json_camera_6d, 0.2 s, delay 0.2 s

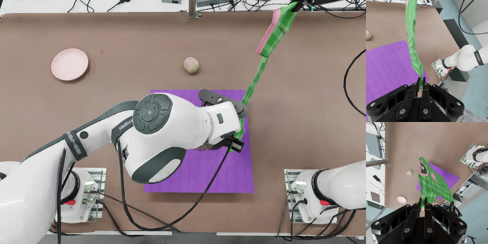R 266 -276 514, -34 34 88, 38 90 -20, 12. L 139 52 629, 55 17 81, 72 38 -57, 12. Camera 1042, -2 -32 -95
{"right": {"position": [0.266, -0.276, 0.514], "rotation": [0.861, -0.270, 0.432, 0.383, 0.902, -0.199], "gripper": 0.012}, "left": {"position": [0.139, 0.052, 0.629], "rotation": [0.410, -0.908, -0.087, 0.724, 0.382, -0.574], "gripper": 0.012}}

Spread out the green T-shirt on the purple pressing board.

{"right": {"position": [0.288, -0.275, 0.548], "rotation": [0.882, -0.247, 0.403, 0.336, 0.927, -0.167], "gripper": 0.000}, "left": {"position": [0.207, 0.044, 0.573], "rotation": [0.259, -0.958, 0.124, 0.766, 0.125, -0.631], "gripper": 0.000}}
